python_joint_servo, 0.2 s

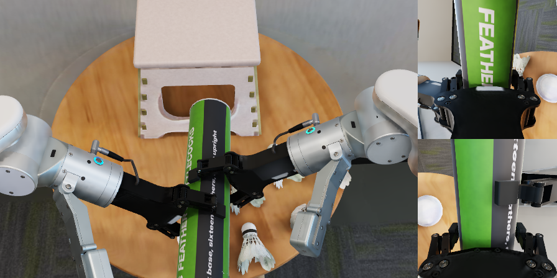R joints 71 32 -80 -68 -12 -55 32, 458 6 190, -10 83 -55, 16 56 81, 70. L joints -60 44 71 -84 11 -56 -41, 404 22 198, -12 -82 -56, -14 58 -81, 67. Camera 157 4 859, 50 1 -87, 1 -100 -1
right.servo_j([1.233, 0.564, -1.400, -1.188, -0.217, -0.966, 0.555])
right.gripper.move(0.070)
left.servo_j([-1.056, 0.774, 1.237, -1.470, 0.197, -0.975, -0.714])
left.gripper.move(0.067)

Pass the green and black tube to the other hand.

right.servo_j([1.250, 0.597, -1.401, -1.193, -0.187, -0.990, 0.577])
right.gripper.move(0.071)
left.servo_j([-1.056, 0.774, 1.237, -1.470, 0.196, -0.975, -0.715])
left.gripper.move(0.026)
